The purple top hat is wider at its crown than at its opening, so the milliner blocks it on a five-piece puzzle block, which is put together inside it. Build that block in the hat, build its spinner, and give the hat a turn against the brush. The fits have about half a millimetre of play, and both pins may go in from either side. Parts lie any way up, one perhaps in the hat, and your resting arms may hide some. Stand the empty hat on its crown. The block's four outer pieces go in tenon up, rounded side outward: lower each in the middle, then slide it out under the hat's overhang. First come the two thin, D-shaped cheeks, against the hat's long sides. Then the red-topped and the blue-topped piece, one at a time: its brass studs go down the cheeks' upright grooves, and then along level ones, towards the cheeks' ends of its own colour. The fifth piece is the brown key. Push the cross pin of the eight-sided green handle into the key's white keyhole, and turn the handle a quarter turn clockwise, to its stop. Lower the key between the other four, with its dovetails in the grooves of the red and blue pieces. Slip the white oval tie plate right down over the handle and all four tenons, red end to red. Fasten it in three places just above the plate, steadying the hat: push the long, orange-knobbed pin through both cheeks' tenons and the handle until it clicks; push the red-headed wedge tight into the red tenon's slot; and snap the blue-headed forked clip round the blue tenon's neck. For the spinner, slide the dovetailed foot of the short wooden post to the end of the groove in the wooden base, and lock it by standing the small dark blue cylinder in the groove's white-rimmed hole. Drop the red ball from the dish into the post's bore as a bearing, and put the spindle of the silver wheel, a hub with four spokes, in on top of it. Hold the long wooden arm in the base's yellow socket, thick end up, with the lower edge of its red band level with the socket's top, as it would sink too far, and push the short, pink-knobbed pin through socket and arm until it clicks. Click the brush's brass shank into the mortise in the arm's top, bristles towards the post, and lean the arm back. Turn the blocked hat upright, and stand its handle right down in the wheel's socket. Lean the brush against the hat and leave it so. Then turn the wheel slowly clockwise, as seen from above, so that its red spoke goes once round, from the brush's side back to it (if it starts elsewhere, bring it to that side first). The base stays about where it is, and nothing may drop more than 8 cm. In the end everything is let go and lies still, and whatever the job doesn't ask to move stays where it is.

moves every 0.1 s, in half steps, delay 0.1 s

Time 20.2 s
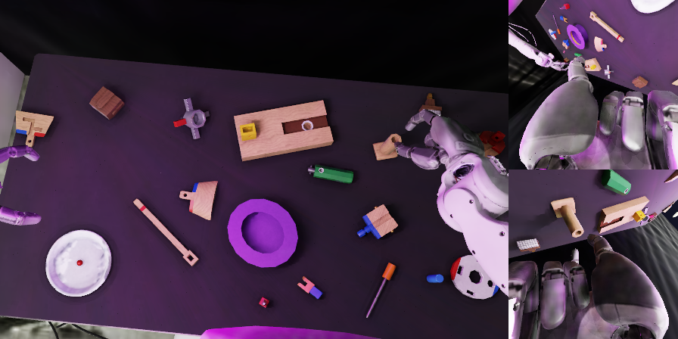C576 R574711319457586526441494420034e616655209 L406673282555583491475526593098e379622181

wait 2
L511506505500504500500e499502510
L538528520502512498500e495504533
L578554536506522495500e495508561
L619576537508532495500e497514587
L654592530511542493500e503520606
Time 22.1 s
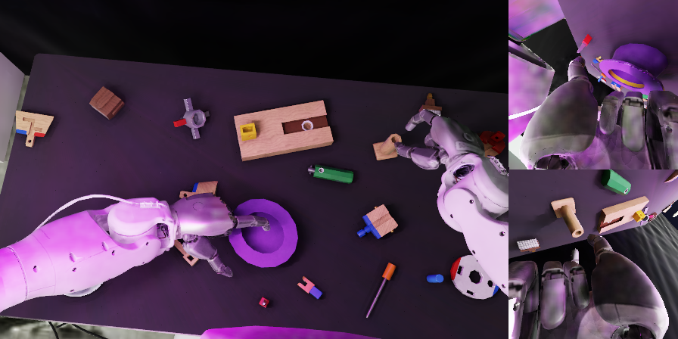C576 R574711319457586526441494420034e616655209 L490719265552575458564498577098e395637236

hold
L502506500500500500460
L502512498500500500460
L502512498500500500470
L504510498500500500489
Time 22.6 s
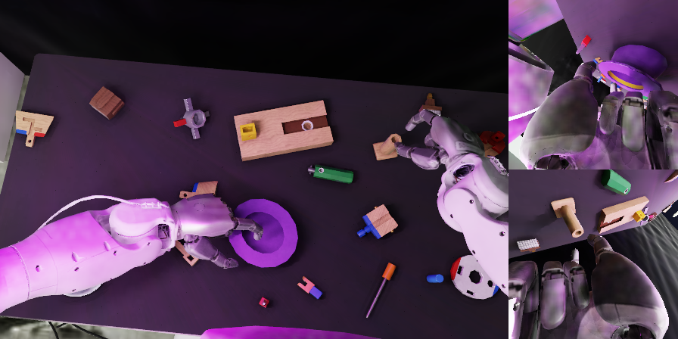C576 R574711319457586526441494420034e616655209 L490720265552575458564498577051e396637236

L504510498500500500495
L502510500
L500508500
L502508498
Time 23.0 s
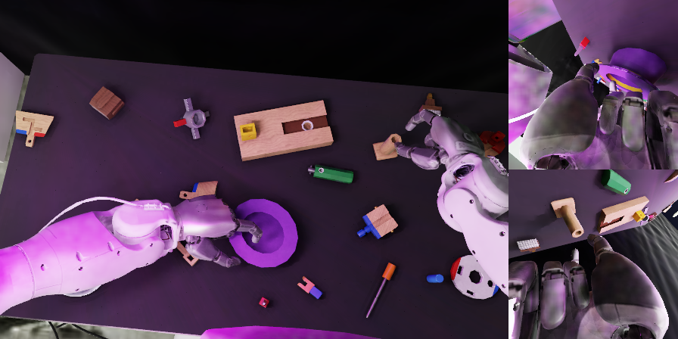C576 R574711319457586526441494420034e616655209 L491722265552575458564498577042e397638237

L502508498
L502506498
L502506498
L502506498
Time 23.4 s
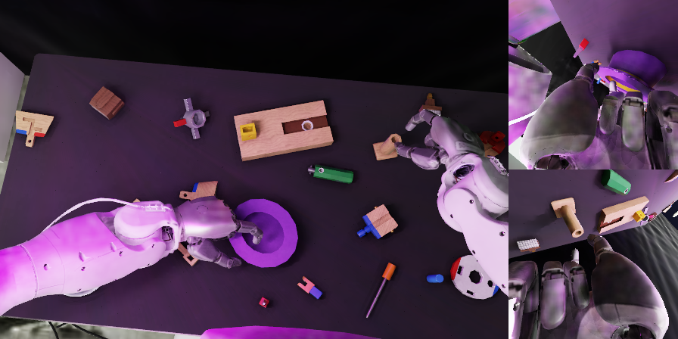C576 R574711319457586526441494420034e616655209 L491723264552575458564498577042e397639238

L502508498
L502508500
L502508498
L502506498
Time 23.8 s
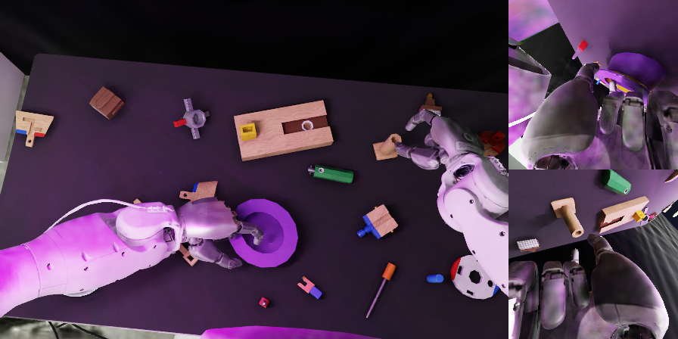C576 R574711319457586526441494420034e616655209 L492725264552575458564498577042e398640238

L500506498
L500504500500500500460
L500502500500500500460
L500500500500500500481
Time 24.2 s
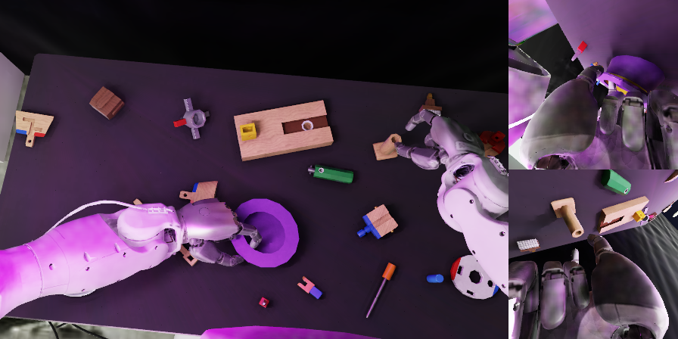C576 R574711319457586526441494420034e616655209 L492725264552575458564498577023e398640238

L500500500500500500481
L500500500500500500481
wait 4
L511500505500492500490
L521500512500482500490
L525500511500480500490
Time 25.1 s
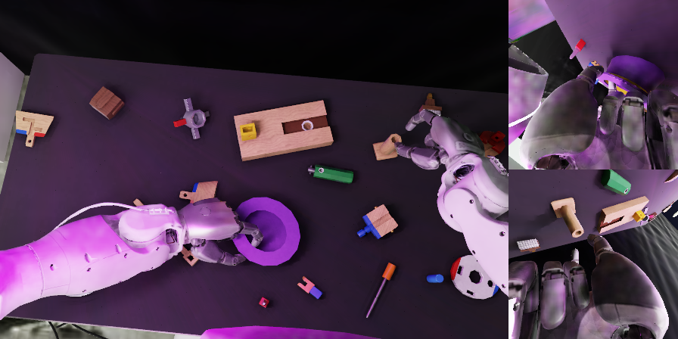C576 R574711319457586526441494420034e616655209 L493725265554575461560498580023e398641239

L517500506500488500490
L517500506500488500490
L521500512500482500490
L525500511500480500490
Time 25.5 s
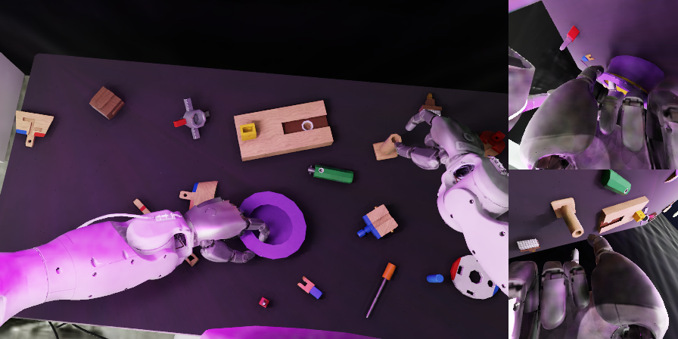C576 R574711319457586526441494420034e616655209 L498725267558575469549498587023e399642239

L517500508500486500490
L517500506500486500490
L523500512500482500490
L525500511500480500490
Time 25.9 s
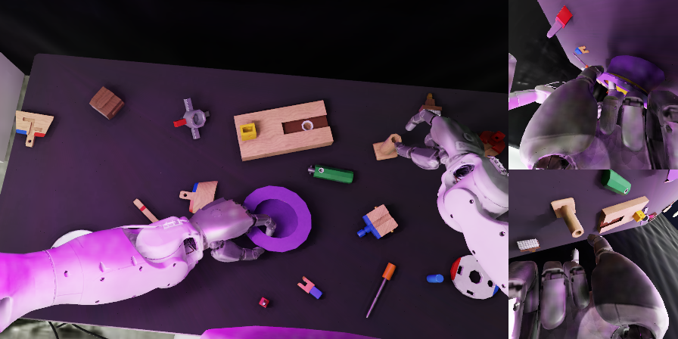C576 R574711319457586526441494420034e616655209 L503725269562575477537498593023e401644240

L517500506500488500490
L517500506500488500490
L521500510500484500490
L521500508500484500490
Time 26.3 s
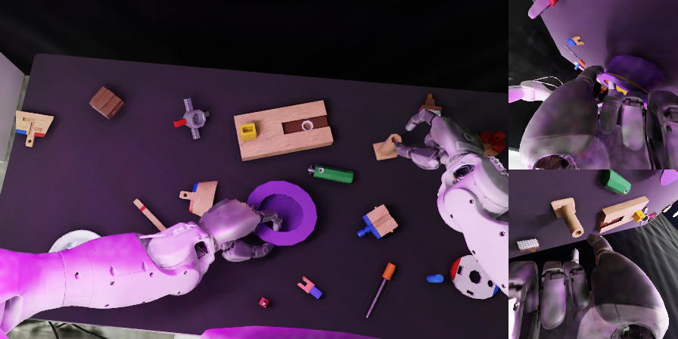C576 R574711319457586526441494420034e616655209 L506725271564575483528498596023e403646241

L519500508500486500490
L517500508500488498490
L515500506500488498490
L515498506500488500490
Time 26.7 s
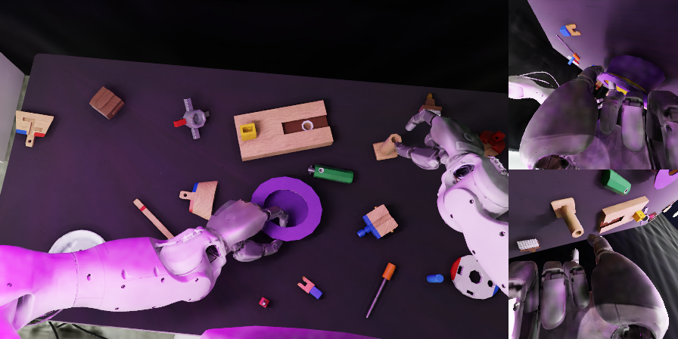C576 R574711319457586526441494420034e616655209 L510726273566575491516498599023e406648243

L515498504500490500490
L513500505500492500490
L511500505500492500490
L508498503
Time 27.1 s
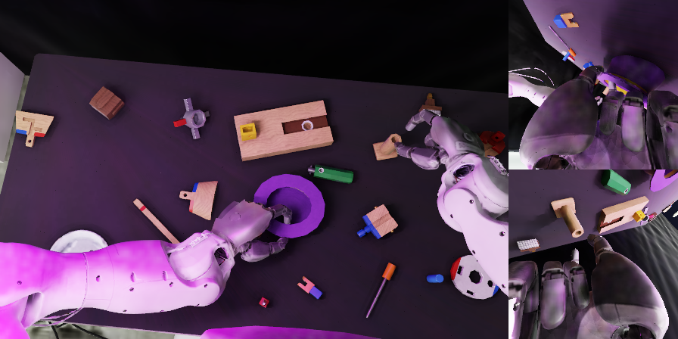C576 R574711319457586526441494420034e616655209 L512726274566575495510498599023e408649244

L508498503500496500490
L508500503500494500490
L508500503500494500490
L508500503500494500490
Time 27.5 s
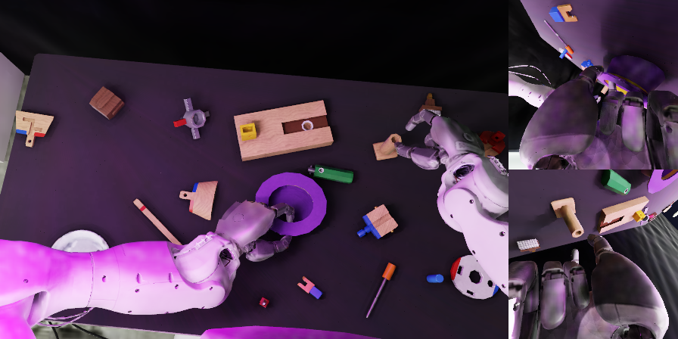C576 R574711319457586526441494420034e616655209 L514725274566575497506499600023e410650245

L506498503
L506498503500496500490
L506500503500494500490
L508500503500494498490
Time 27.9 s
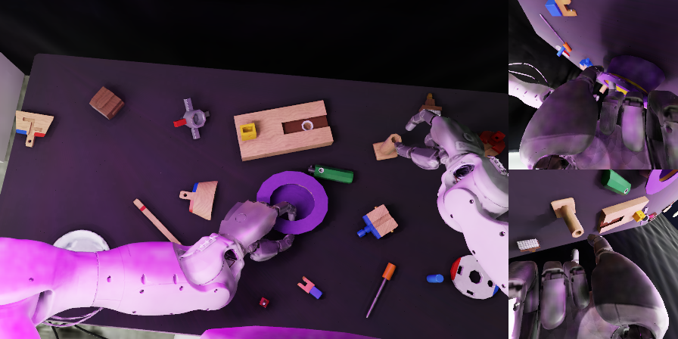C576 R574711319457586526441494420034e616655209 L515725275566575500502499600023e411651245

L508500503500496498490
L506500503500496500490
L506498503500494500490
L506498503502494500490
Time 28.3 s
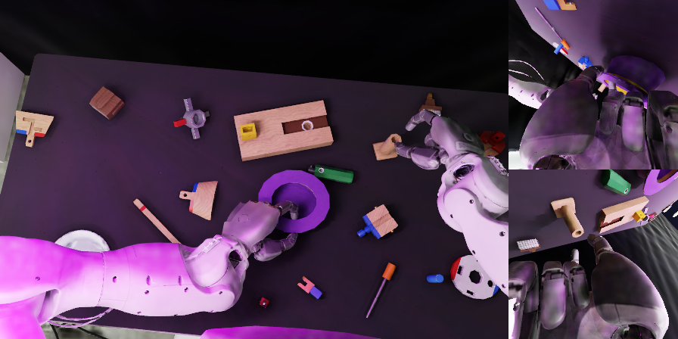C576 R574711319457586526441494420034e616655209 L517725276566575503497499600023e413652246

L506500501
hold
hold
hold
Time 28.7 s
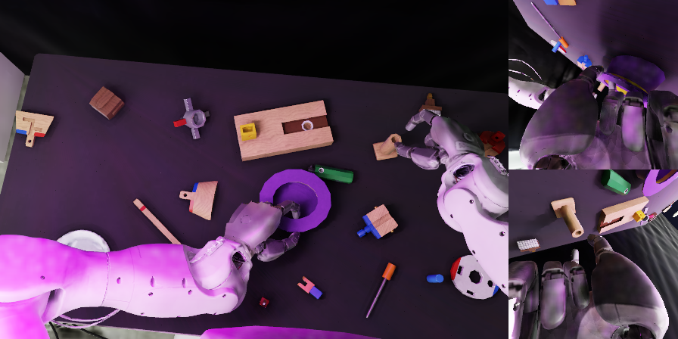C576 R574711319457586526441494420034e616655209 L517725276566575504496498600023e414653246

hold
L500500500500500500520
L500500500500500500520
L500500500500500500516
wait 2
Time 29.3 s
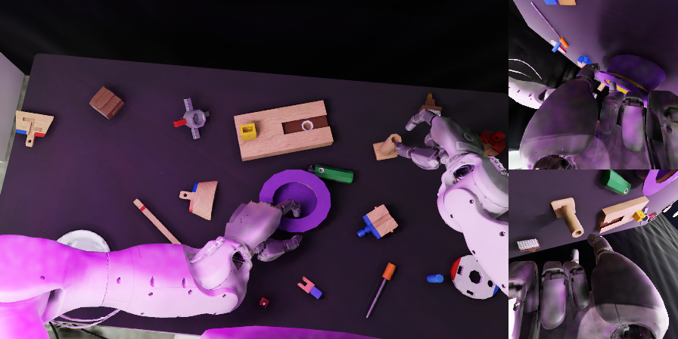C576 R574711319457586526441494420034e616655209 L517725276566575504496498600037e414653246

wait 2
L496488500
L492476501
L490478501
L490478501
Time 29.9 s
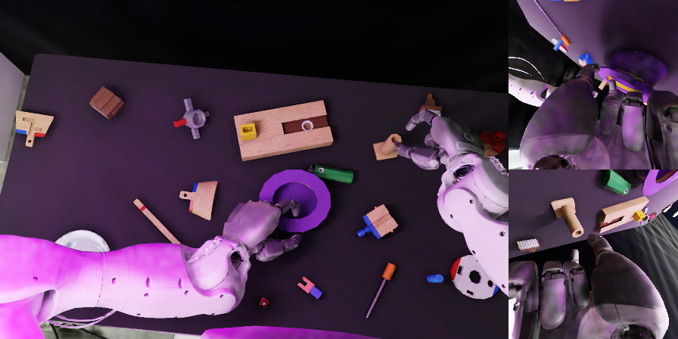C576 R574711319457586526441494420034e616655209 L517722276566575504496498600037e412651246

L490476499
L490474501
L488474501
L490476501
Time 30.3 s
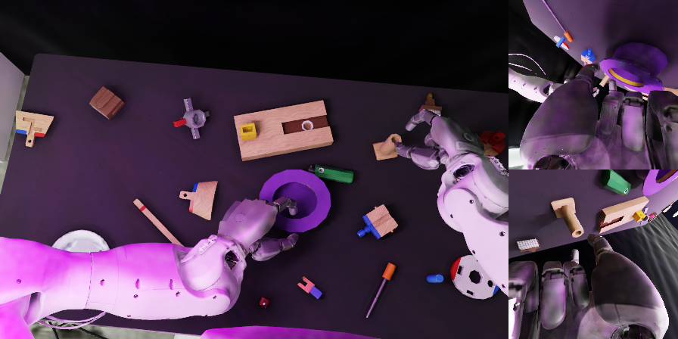C576 R574711319457586526441494420034e616655209 L515717276566575504496498600037e409648245

L494488501
L498496500
hold
hold
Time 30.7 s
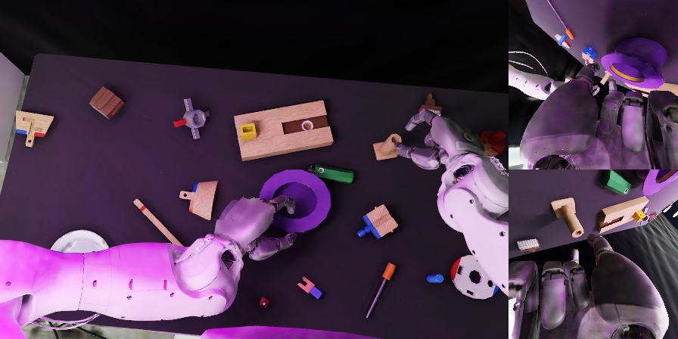C576 R574711319457586526441494420034e616655209 L514715276566575504496498600037e407647245

hold
L500500502e498502498
L505496508502502498500e497508494
L510494515506506495500e495516489
L511490523507508493500e492524483
L507490529507508493500e489528477
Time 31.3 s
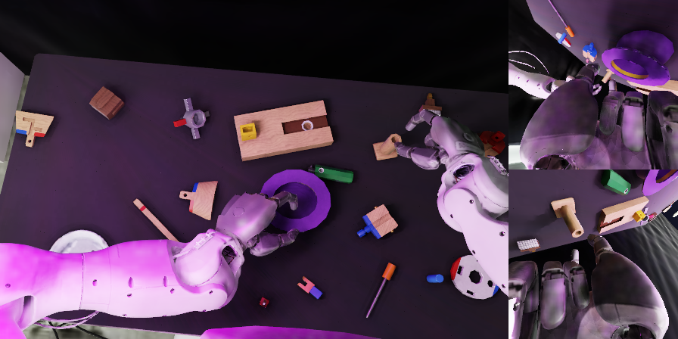C576 R574711319457586526441494420034e616655209 L515713279568573504499495600037e407649243

L500492536509510493500e487532471
L488494541509510493500e484534466
L473502545508508495500e484536460
L457510545508508499500e483534454
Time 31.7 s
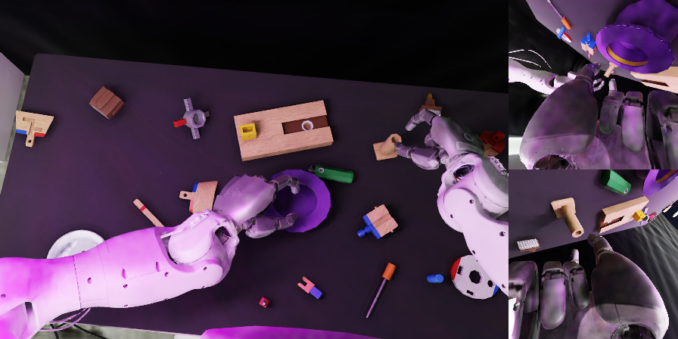C576 R574711319457586526441494420034e616655209 L513712288573569504507488599037e404657235

L440518543506508501500e481532452
L424526540502508504500e480528450
L409534532499506506500e480524448
L398540523497504506500e480520448
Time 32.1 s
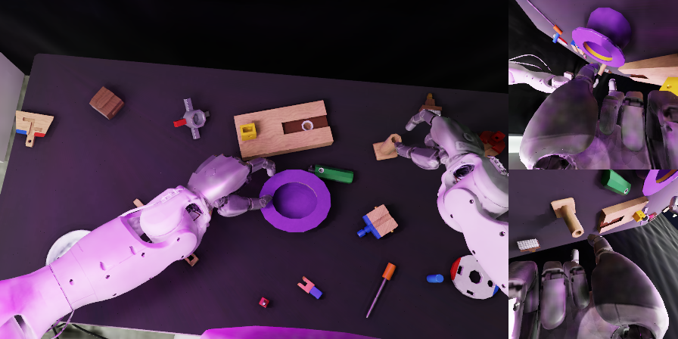C576 R574711319457586526441494420034e616655209 L500716296571570502512485598037e400662226

L391542514495504507500e480514448
L386542504493504507500e483510452
L389538494491502507500e483504456
L396534487489502507500e484502460
